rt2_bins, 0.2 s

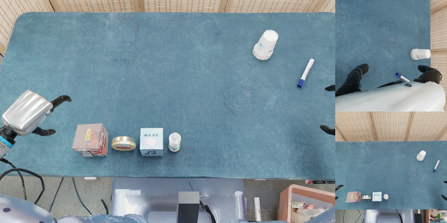R 323 -374 238, 51 40 -76, 82 3 57, 91, tips -2 79 136, -9 155 141, -21 78 98, -34 85 78, -49 82 68. L 301 344 195, 28 -34 -90, 77 -48 42, 88, tips -11 74 138, -1 150 142, 12 81 93, 28 85 80, 45 83 72. Camera 24 35 876, 40 1 -91, 3 -100 0

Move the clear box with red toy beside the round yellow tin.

0 128 128 128 128 128 128 6 128 128 128 128 128 128 128 128 128 128 128 128 128 128 128 130 132 131 123 126 140 1 128 128 128 128 128 128 128 128 128 128 128 128 128 128 128
